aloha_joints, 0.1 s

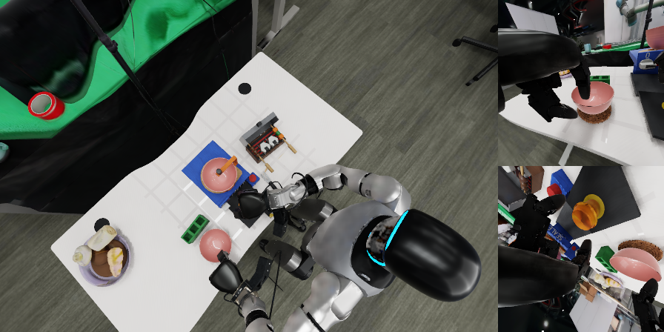R joints -39 -9 61 11 -71 10 21, 292 78 97, 25 -11 -96, 39 92 0, 73, tips -11 42 129, -5 129 127, -44 51 62. L joints -32 85 -96 -6 -10 8 59, 229 266 86, 19 -15 -97, -93 30 -22, 29, tips -15 -68 126, -14 -106 125, -52 -48 59. Camera 248 129 950, 15 -19 -97, -80 -61 0
[-0.560, 1.478, -1.673, -0.098, -0.176, 0.135, 1.024, 0.29, -0.015, -0.068, 0.126, -0.014, -0.106, 0.125, -0.052, -0.048, 0.059, -0.683, -0.159, 1.057, 0.185, -1.244, 0.176, 0.368, 0.71, -0.011, 0.042, 0.129, -0.005, 0.129, 0.127, -0.044, 0.051, 0.062]

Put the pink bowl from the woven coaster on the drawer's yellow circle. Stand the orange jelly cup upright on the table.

[-0.566, 1.452, -1.639, 0.000, -0.330, 0.075, 0.947, 0.35, -0.015, -0.069, 0.126, -0.014, -0.105, 0.125, -0.052, -0.048, 0.059, -0.687, -0.154, 1.059, 0.181, -1.241, 0.174, 0.370, 0.77, -0.011, 0.043, 0.129, -0.005, 0.128, 0.127, -0.044, 0.051, 0.062]
